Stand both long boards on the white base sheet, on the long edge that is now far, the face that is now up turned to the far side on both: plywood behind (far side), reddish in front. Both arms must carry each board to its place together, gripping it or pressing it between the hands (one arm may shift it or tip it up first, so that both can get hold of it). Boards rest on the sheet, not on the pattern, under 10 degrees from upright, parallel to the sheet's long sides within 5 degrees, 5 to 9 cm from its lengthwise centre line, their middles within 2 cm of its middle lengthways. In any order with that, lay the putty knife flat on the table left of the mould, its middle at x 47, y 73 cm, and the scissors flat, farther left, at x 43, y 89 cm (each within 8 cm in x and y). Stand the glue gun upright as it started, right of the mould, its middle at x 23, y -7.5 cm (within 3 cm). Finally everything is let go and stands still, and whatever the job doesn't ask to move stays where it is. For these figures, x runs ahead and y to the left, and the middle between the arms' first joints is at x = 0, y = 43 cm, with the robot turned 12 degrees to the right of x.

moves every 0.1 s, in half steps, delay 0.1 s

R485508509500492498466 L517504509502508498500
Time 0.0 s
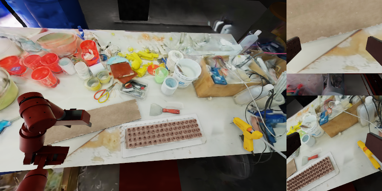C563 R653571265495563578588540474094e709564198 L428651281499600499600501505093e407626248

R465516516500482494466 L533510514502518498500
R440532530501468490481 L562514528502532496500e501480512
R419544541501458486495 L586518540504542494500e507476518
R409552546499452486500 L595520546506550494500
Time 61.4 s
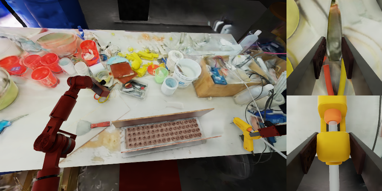C563 R676659275501600499599499513038e710583220 L447683355530587539578501438021e422612257

R462482505 L464494468500506500490
R441494508 L455496455500510500490
R435500510 L441498446500512500490
R435500510 L440500440500514500490
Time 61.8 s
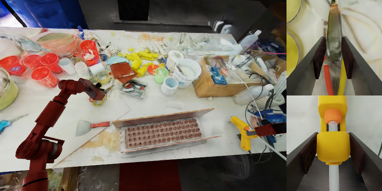C563 R665657276501600499599499512038e707583227 L439682346533587537574501432021e406614250

R433500510 L432500441500512500490
R433500510 L429500445500508500490
R435498510 L425500449
R435498510 L421500453
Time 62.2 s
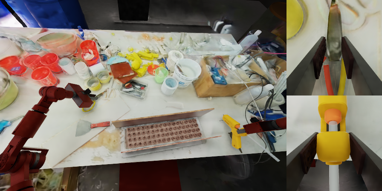C563 R652657279501600499599499512038e702583236 L424682334535587535569501428021e393615240

R453504507 L419500457500498500490e447486452
R470508504e485492519 L419500457500496500490e451484453
R486512501e493492508 L417498458500494500490
R496514500 L419500459500494500490
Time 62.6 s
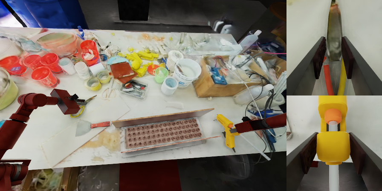C563 R644659279501600499599499514038e699583242 L407682325534587536571501430021e383614230

R500510500 L419500457500494500490
L419498457500494500490
L425500447500494500490
L432500439500494500490
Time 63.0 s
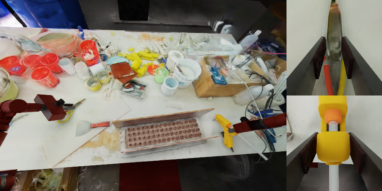C563 R644660279501600499599499514038e698583243 L390682315532587537574501433021e375613219

L449500428500494500490
L463500421500492500490e460478415
L479500416500492500490e464472407
L492500413500492500490
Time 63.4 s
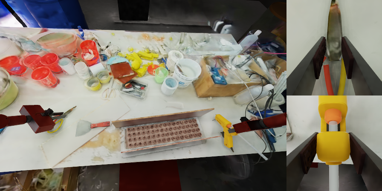C563 R644660279501600499599499514038e698583243 L383682301531587539576502435021e369611205

L502500412498492500490
L506500412498492500490
L508500416500494500490
Re500488498 L509500418500494500490
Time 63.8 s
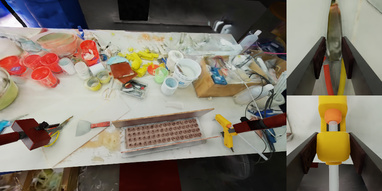C563 R644660279501600499599499513038e698583243 L384682281529587540580501440021e364604185

Re500488496 L506502440
L503504462
L501506478
L501506482
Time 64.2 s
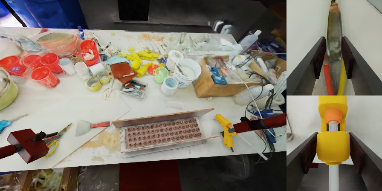C563 R644660280501600499599499513038e698582242 L385682271528587541581501442021e364598175

L501504490
hold
hold
hold
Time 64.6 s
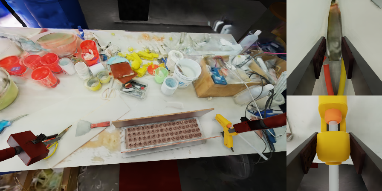C563 R644660279501600499599499513038e698582242 L386683270528587540581501442021e364597174

hold
R500500500500500500531 L500500500500498500525
R500500500500500500531 L500500500500498500525
R500500500500500500524 L500500500500500500517
hold
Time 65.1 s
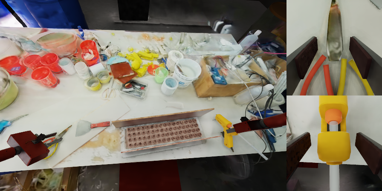C563 R644660279501600499599499513066e698582242 L386683270528587541581501442045e364597174

hold
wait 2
R500484502 L500482500
R500468504 L500466500
R497446510 L500438502
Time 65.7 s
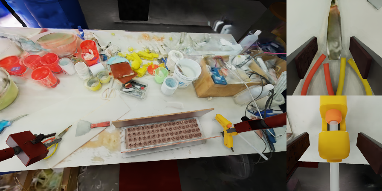C563 R644658280501600499599499513068e698581243 L386681270528587540581501442045e364597173

R499430512 L500418502
R497420516 L498408502
R497418516 L498408500
R497416516 L500432502
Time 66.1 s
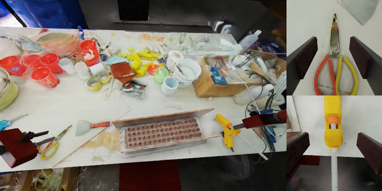C563 R644643282501600499599499512068e696576244 L385664270528587540581501442045e364596172

R497414518 L500454502
R497434514 L502476500
R497456508 L500492502
R498478504
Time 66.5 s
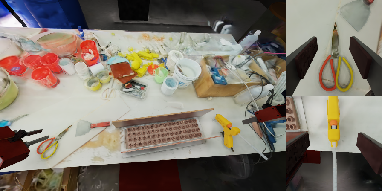C563 R644627285501600499599499512068e692570246 L386655270528587541581501442045e364597172

R500494502
hold
hold
hold
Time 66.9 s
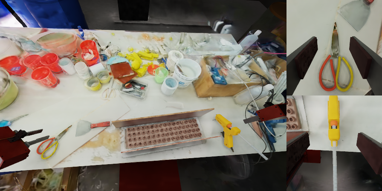C563 R643626286501600500599499512068e692569247 L386655270528587541581501442045e364597172

hold
hold
hold
hold
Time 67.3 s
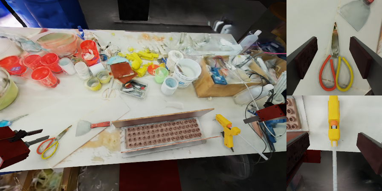C563 R643626286501600500599499512068e692569247 L386655270528587541581501442045e364597172

hold
hold
hold
hold
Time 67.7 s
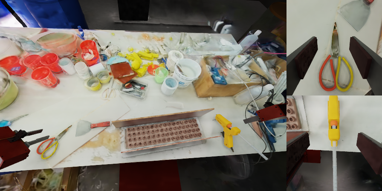C563 R643626286501600500599499513068e692569247 L386655270528587541581501442045e364597172

hold
hold
hold
hold
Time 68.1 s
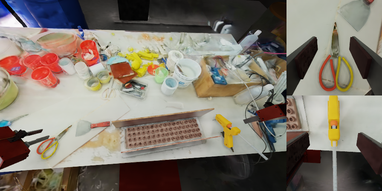C563 R643626286501600500599499513068e692569247 L386655270528587541581501442045e364597172

done
